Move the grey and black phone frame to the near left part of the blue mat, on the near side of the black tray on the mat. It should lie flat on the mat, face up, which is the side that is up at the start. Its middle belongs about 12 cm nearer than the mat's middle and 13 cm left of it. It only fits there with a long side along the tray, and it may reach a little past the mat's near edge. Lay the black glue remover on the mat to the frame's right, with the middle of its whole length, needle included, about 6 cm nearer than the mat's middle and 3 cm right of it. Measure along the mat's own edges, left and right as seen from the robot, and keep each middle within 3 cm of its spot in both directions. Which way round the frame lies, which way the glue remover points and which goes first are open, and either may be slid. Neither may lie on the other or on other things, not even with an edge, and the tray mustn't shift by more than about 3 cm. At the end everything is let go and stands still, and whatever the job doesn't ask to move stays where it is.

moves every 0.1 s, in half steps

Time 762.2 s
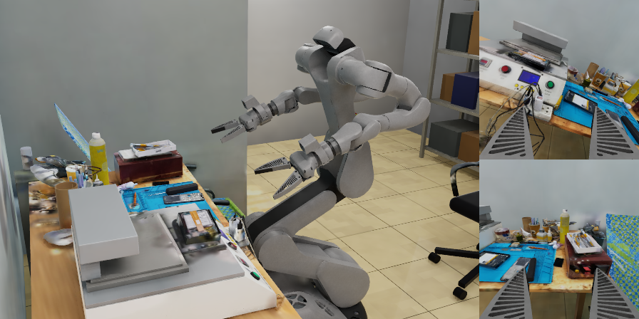C519 R476656760412535468466500594119e635614796 L521660642413539470457467584119e668615710

L483500505498508495467
L467502509495516490467
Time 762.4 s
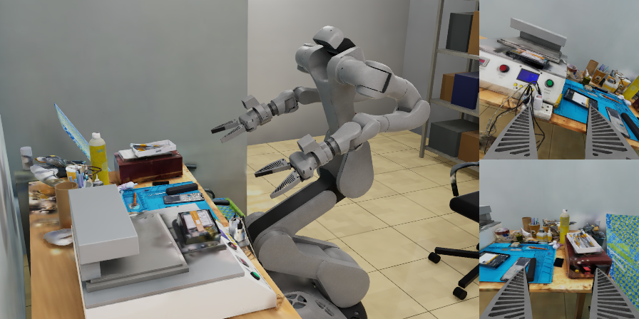C519 R476656760412535468466500594119e635614796 L520661642413540471458469585100e668616708

L443498517492524486486e459610391
L429496525490528481500e422636363
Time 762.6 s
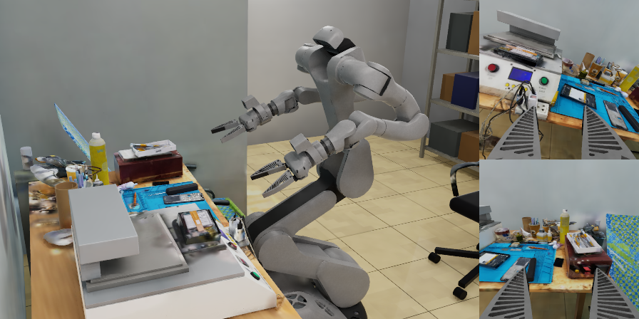C519 R476656760412535468466500594119e635614796 L514662644414547479464474589084e662630696

L423494531488530481500
L423492531489528483500
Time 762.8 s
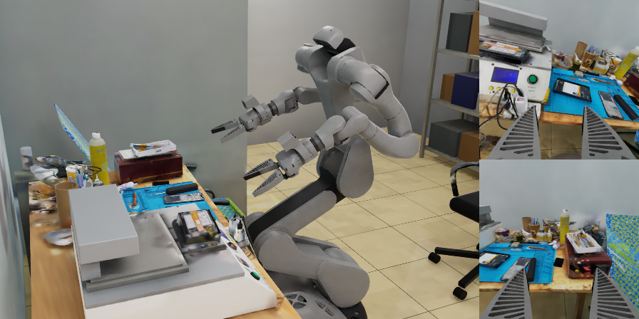C519 R476656760412535468466500594119e635614796 L509663647416552485470478593085e653641686

L442488519491520490500
L450498516491516488500
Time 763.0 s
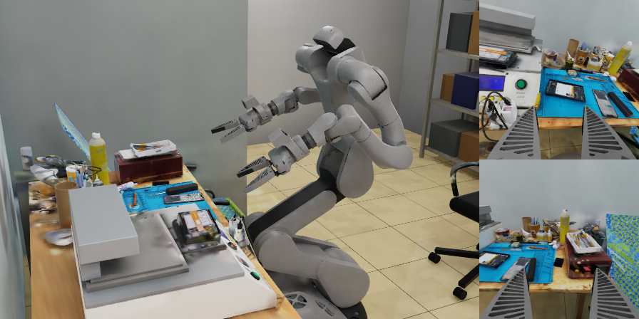C519 R476656760412535468466500594119e635614796 L502662651416554491478481596085e643647671

L444508524492518482500e406492302
L439512527489520479500e376486304
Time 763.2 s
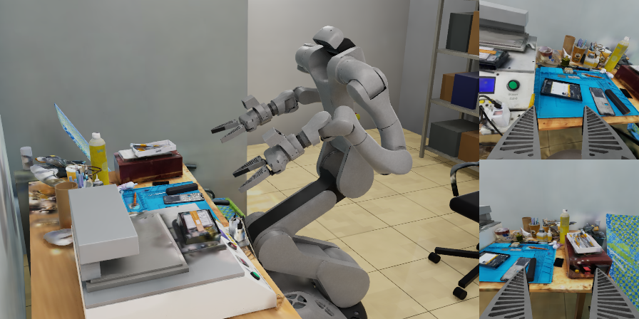C519 R476656760412535468466500594119e635614796 L498663655418557495481482597085e638647659

L431514532488522474500e374414243
L428514529486520474500e367308194
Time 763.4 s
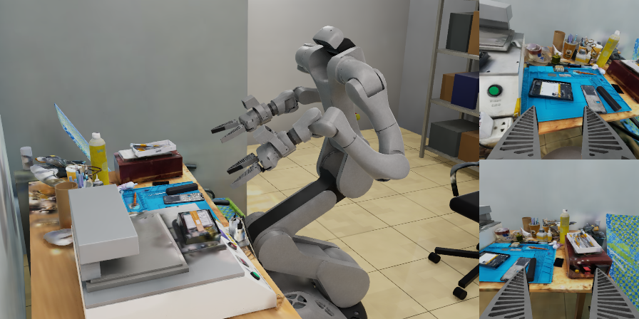C519 R476656760412535468466500594119e635614796 L492662662419559501489483598085e629642642

L435528515483516470500e345232214
L441540510484510467500e318214274
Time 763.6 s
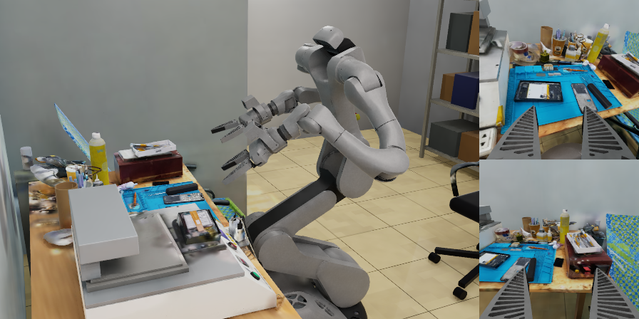C519 R476656760412535468466500594119e635614796 L487663672423563509498484599085e618628622

L440546491483504466500e299226338
L431534456479496471500e305258399
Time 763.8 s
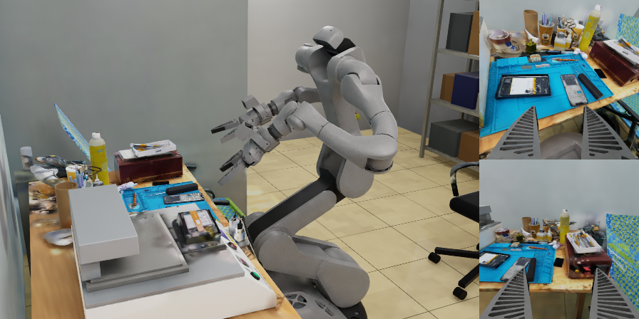C519 R476656760412535468466500594119e635614796 L485667678428569512502485599085e606615612

L420520452479492475500e304276441
L412512462480490478500e287272476
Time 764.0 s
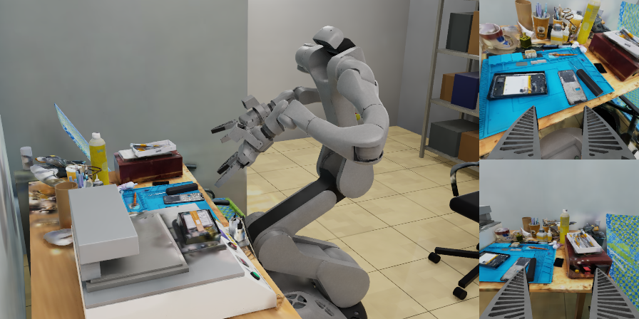C519 R476656760412535468466500594119e635614796 L481671682434574513505487599085e591603607

L403508469481490476500e285282505
L396508475479488475500e283290534
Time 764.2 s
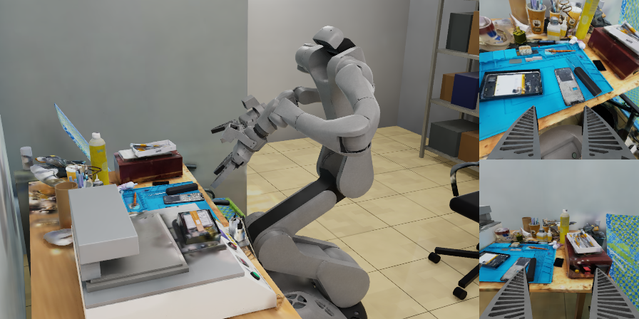C519 R476656760412535468466500594119e635614796 L478673686438577514505486599085e579595607

L392510482477488475500e286302561
L390506487476490478500e302324583
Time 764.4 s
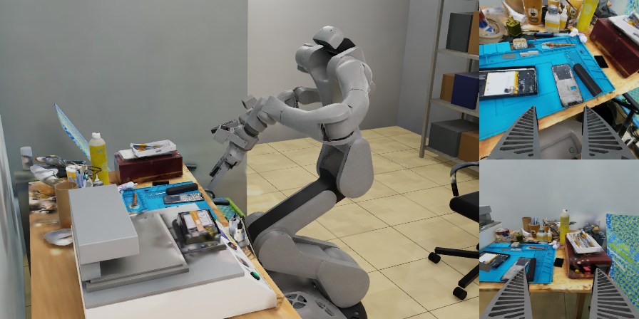C519 R476656760412535468466500594119e635614796 L474677688446583512502487599085e564585610

L389502496475488480500e322348603
L390490515481488487500e357388612
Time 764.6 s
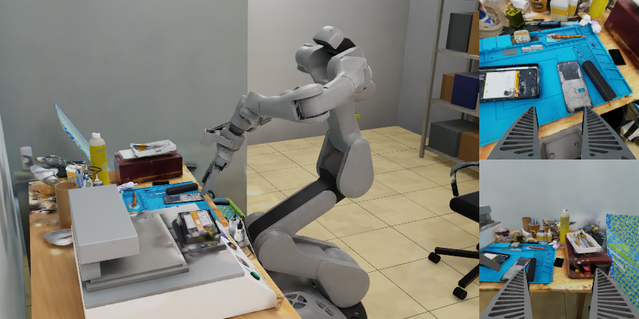C519 R476656760412535468466500594119e635614796 L465680688453588503496495600085e548573619

L411478540491494495500
L461500537498498493500
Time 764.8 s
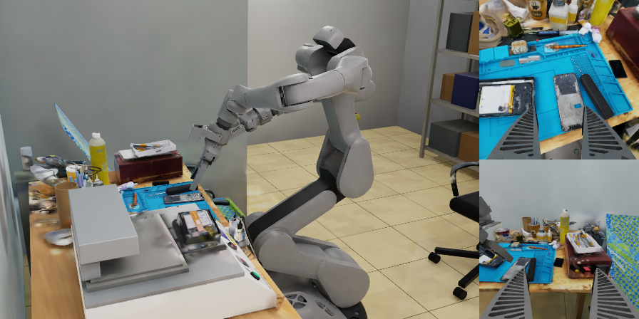C519 R476656760412535468466500594119e635614796 L457679692455589500494497600085e540568628

L481514529499494491500
L485516524498490489500e460470562
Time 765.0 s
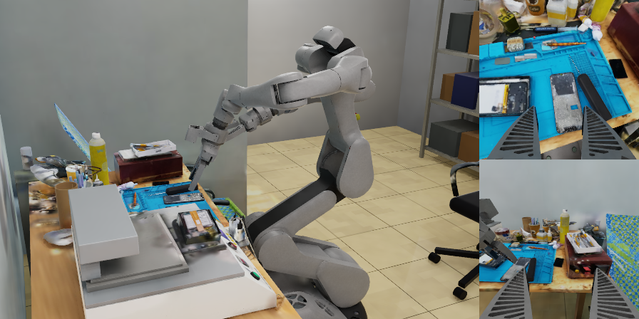C519 R476656760412535468466500594119e635614796 L457682694459591499491498600085e536567633

L482512521499490491500e464468564
L475500521499494496500
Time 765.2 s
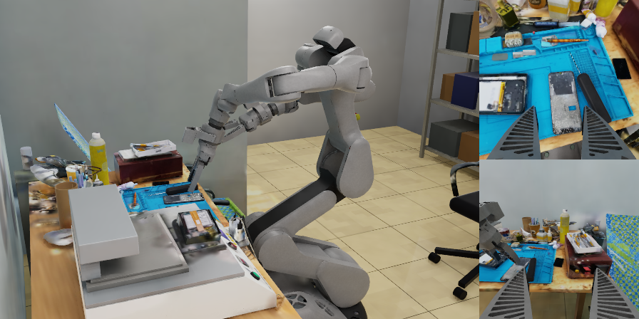C519 R476656760412535468466500594119e635614796 L455683696462592497488498599085e533564639

L483504517499494496500
L491508514499496496500
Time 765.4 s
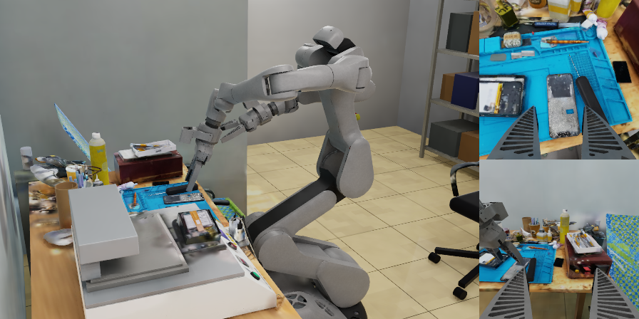C519 R476656760412535468466500594119e635614796 L453683697463593496485499599085e531564642

L497506509e488470538
L500506506499496496500e489462543
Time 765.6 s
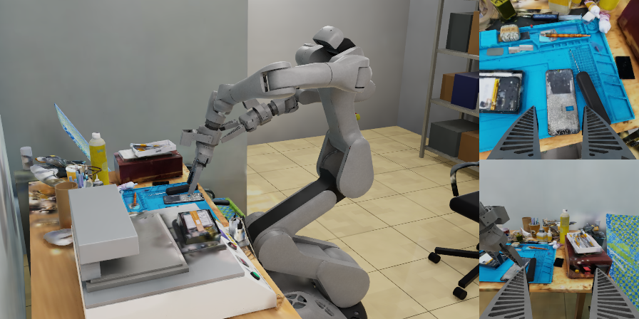C519 R476656760412535468466500594119e635614796 L455686698466594496485499599085e530563644

L485492507499492497500
L489500507499490496500
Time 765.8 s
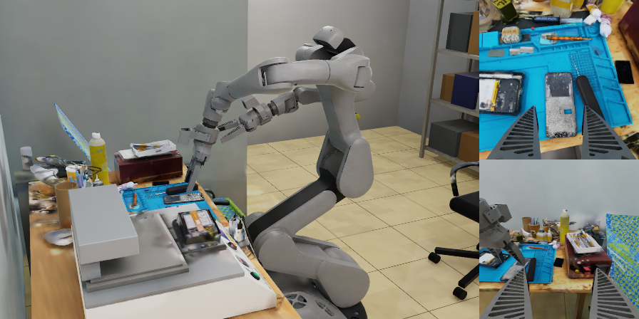C519 R476656760412535468466500594119e635614796 L453685698467594494481499598085e528560649

L497508503500490494500e489488536
L498508506499494496500e491484535
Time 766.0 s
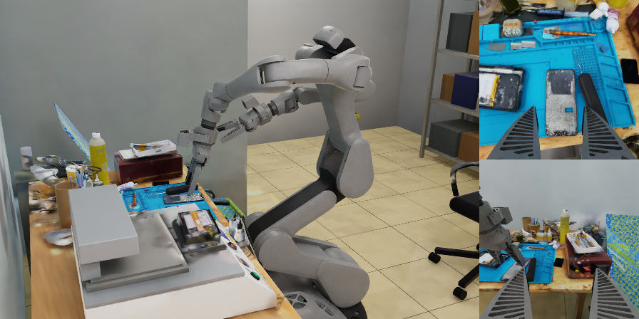C519 R476656760412535468466500594119e635614796 L453686698470595493478500598085e528559652

L490496505
L496496505
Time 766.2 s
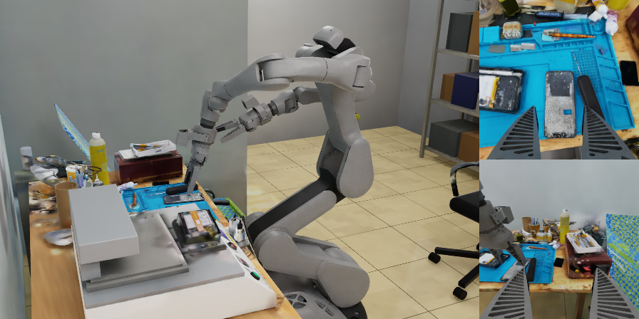C519 R476656760412535468466500594119e635614796 L453686699470595493478501598085e527559653

hold
hold
L497504501502498501492
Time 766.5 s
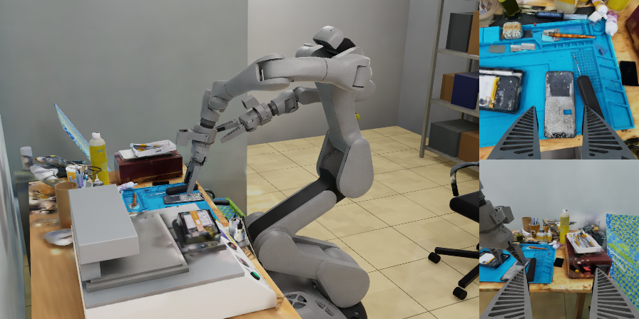C519 R476656760412535468466500594119e635614796 L452686699470595493478500597083e527559654

L497508501502500501492
L498512499
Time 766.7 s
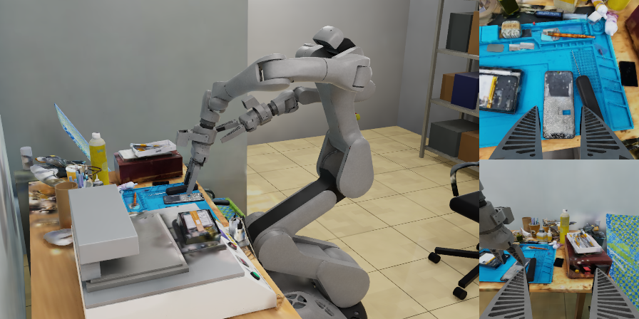C519 R476656760412535468466500594119e635614796 L452686699470595493477500597076e527559654

L497508497e497494514
L499510497e496492516
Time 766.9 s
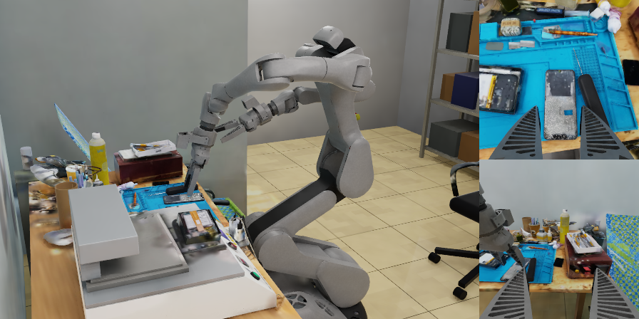C519 R476656760412535468466500594119e635614796 L453688698470595493478500597076e527559655

L495504502
L496506501
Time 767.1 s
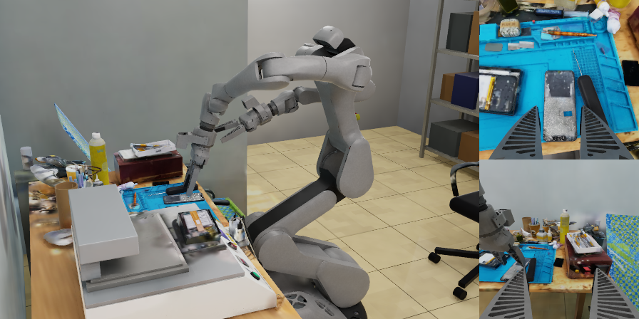C519 R476656760412535468466500594119e635614796 L452689699470595493478500598076e527558655

L497506501
L500510500
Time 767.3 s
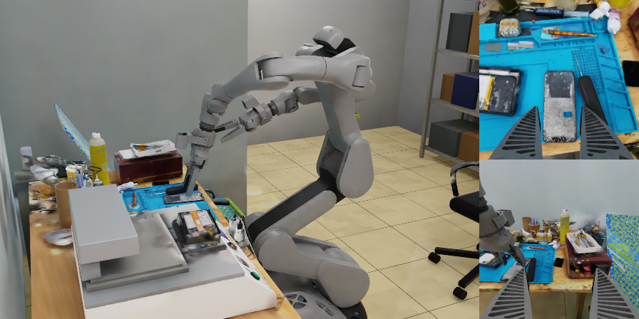C519 R476656760412535468466500594119e635614796 L452689699470595493478500597076e527559656

L500512500
L498512499
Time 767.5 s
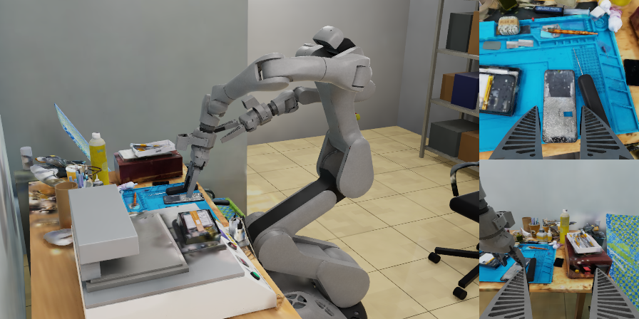C519 R476656760412535468466500594119e635614796 L452690699470595493478500597076e526559656

L498508499
L498508499
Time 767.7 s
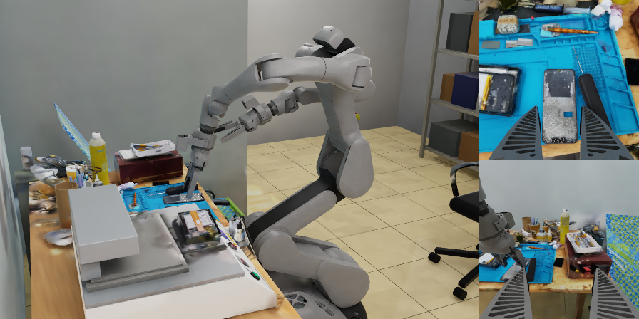C519 R476656760412535468466500594119e635614796 L452691699470595493478500597076e526560656

L498510499
L498512499
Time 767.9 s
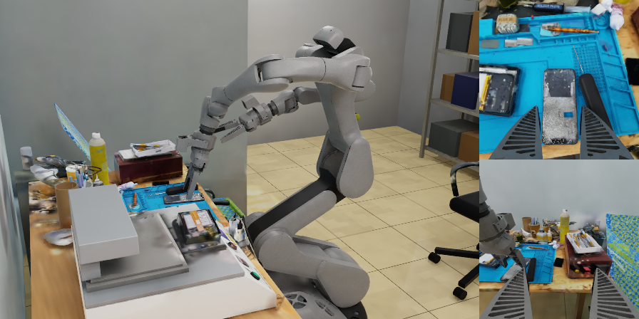C519 R476656760412535468466500594119e635614796 L452692699470595493478500597076e526560656

L498508499
L498508499
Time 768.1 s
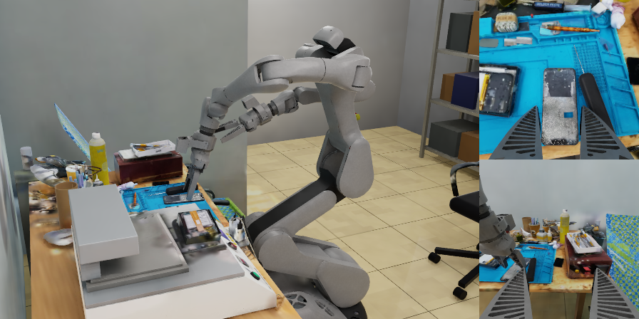C519 R476656760412535468466500594119e635614796 L452693699470595493478500597076e526561656

L498510499
L498512499
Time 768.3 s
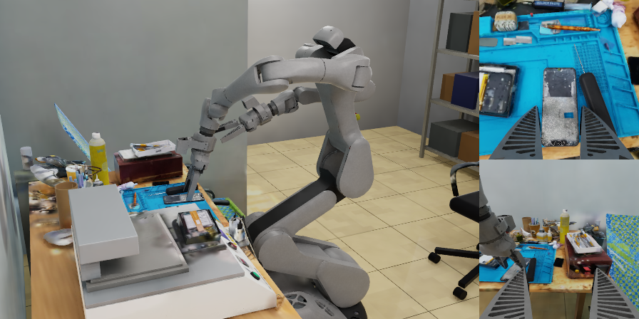C519 R476656760412535468466500594119e635614796 L452694699470595493478500597076e526561656

L497510501
L498508499
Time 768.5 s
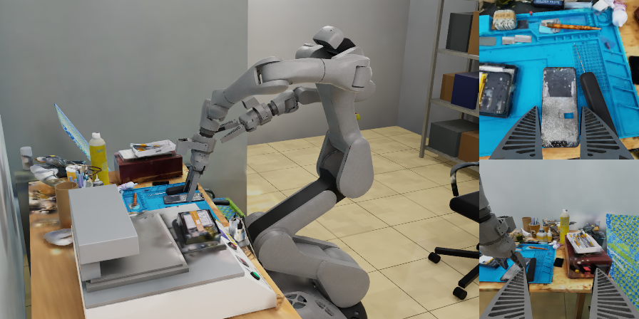C519 R476656760412535468466500594119e635614796 L452694699470595493478500597076e526562657

L498510499
L498510499
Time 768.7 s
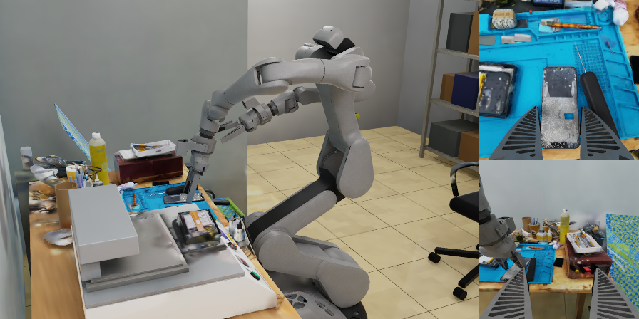C519 R476656760412535468466500594119e635614796 L452695699470595493478500597076e525562657

L500508500
L498506499
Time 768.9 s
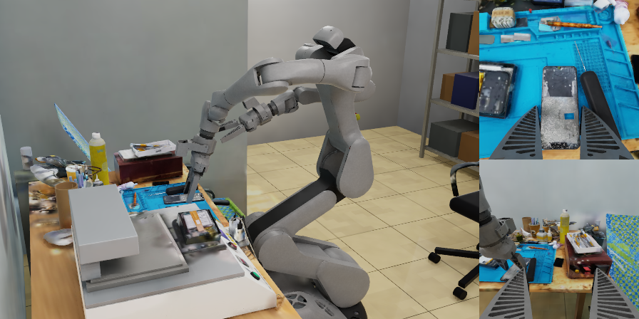C519 R476656760412535468466500594119e635614796 L452696699470595493478500597077e525563657

L500500500
hold
L501498498
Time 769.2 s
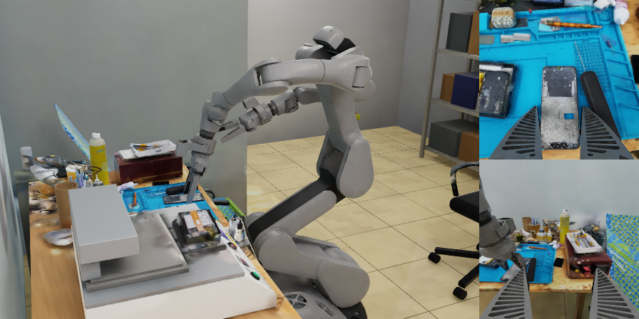C519 R476656760412535468466500594119e635614796 L452696699470595493478500597077e525563657

hold
L500498500
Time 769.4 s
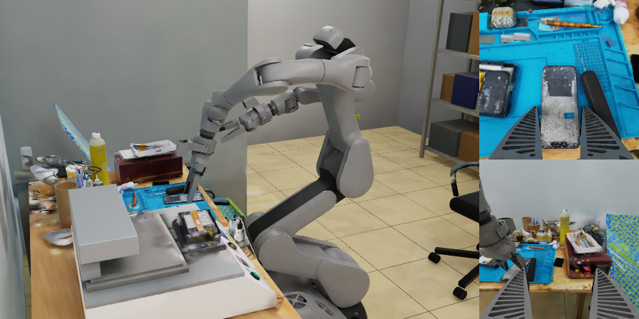C519 R476656760412535468466500594119e635614796 L452696699470595493478500597077e525563657

L498496499
L498496499500500500485
L500498500500500500485
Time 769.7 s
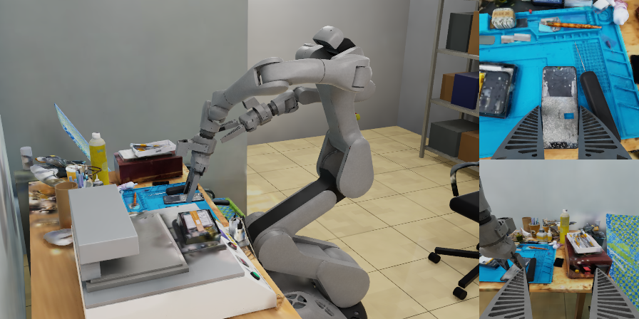C519 R476656760412535468466500594119e635614796 L452696699470595493478500597068e525563657

L500498500500500500495
L500498500500500500495
L500498500500500500495
L500484500500500500505
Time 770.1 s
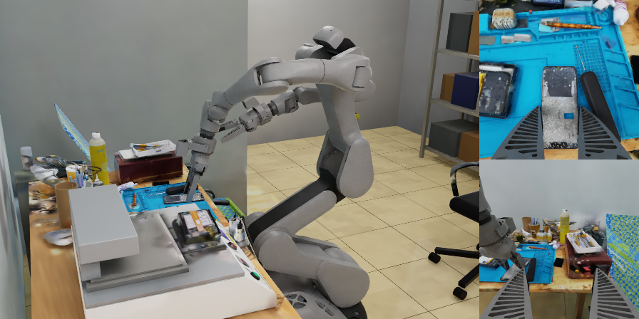C519 R476656760412535468466500594119e635614796 L452695699470595493478500597067e525563657

L500470500
L501458498
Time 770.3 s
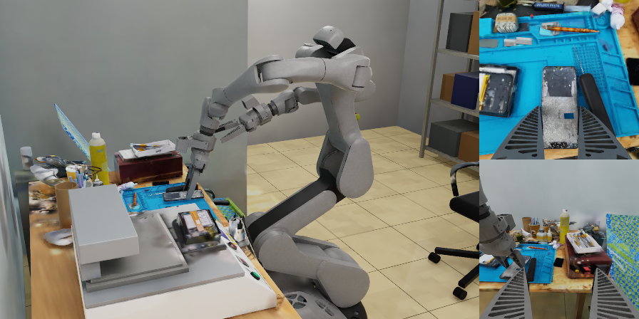C519 R476656760412535468466500594119e635614796 L452692699470595493478499597067e526560656

L501450498
L501466498
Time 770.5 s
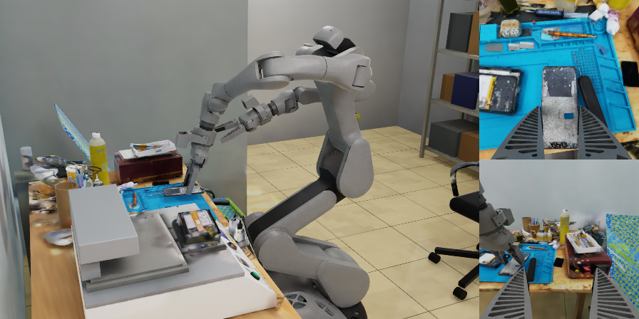C519 R476656760412535468466500594119e635614796 L452688699470595494477499597067e527558655

L501488498
hold
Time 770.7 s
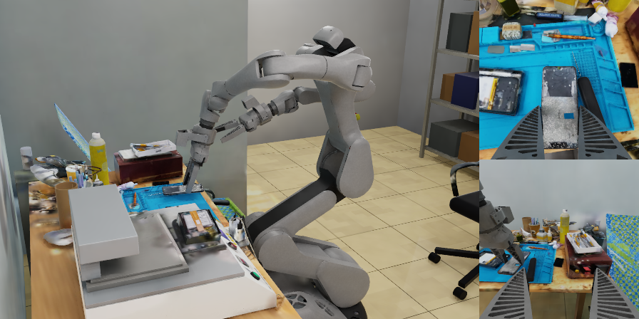C519 R476656760412535468466500594119e635614796 L452686699469595493478499597067e527557655

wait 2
L506498489500510500500
L512496479500520500500
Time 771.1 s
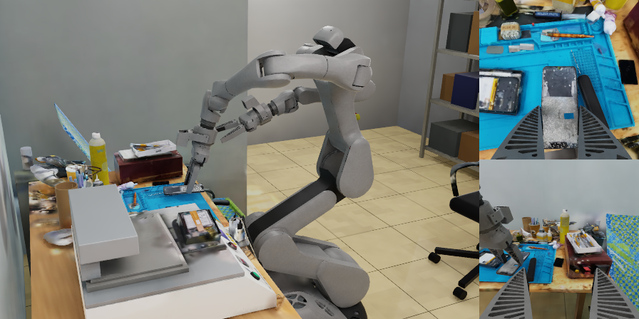C519 R476656760412535468466500594119e635614796 L453686698469595495482499598067e528556653

L516492461500530500500
L521490454500536500500
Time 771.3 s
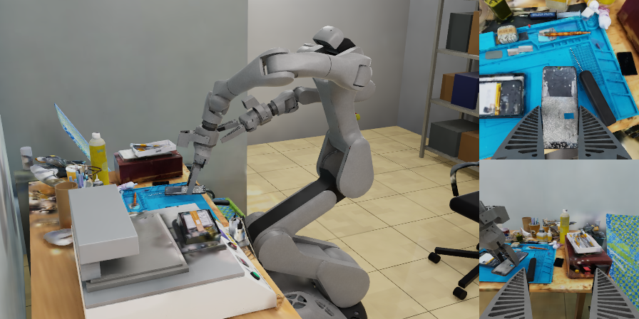C519 R476656760412535468466500594119e635614796 L455686694469595499495500600067e530554649

L523490449500536500500
L525490448500536500500
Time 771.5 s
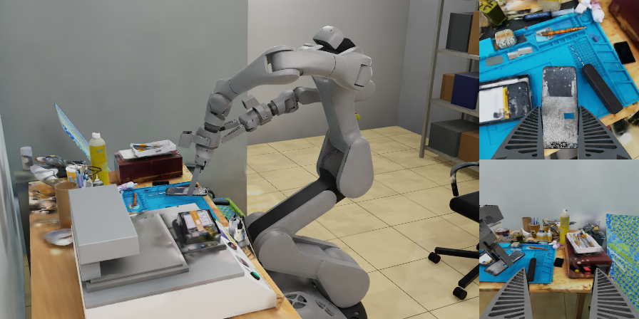C519 R476656760412535468466500594119e635614796 L457685690469595502505500600067e532552645

L526492446500536500500
L527494444500536500500
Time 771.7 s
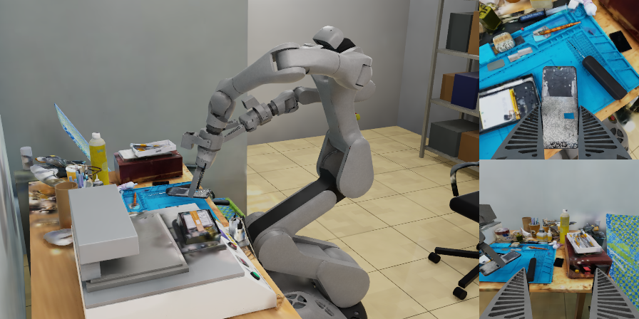C519 R476656760412535468466500594119e635614796 L460684683469595507522500598067e537549639

L529496444501536498500
L531496445501536498500
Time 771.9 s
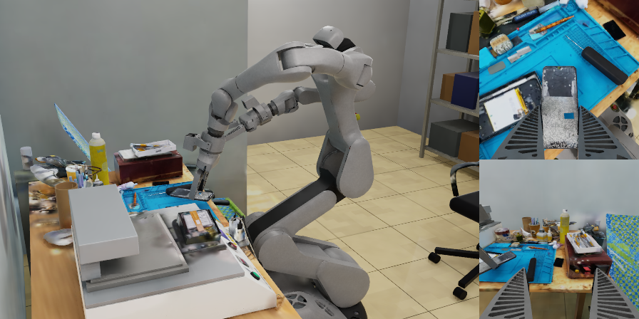C519 R476656760412535468466500594119e635614796 L462684678471595511535500594067e540548635

L529498444500536500500e537502452
L530498447500536500500e537506452
